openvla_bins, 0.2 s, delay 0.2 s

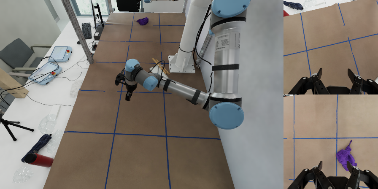R -38 -1109 1745, 1 63 78, 6 -77 63, 87. L -79 7 954, -10 52 85, 30 -80 52, 87. Camera 1010, -2 -57 -82

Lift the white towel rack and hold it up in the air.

128 128 128 128 128 128 253 152 100 150 137 130 151 254
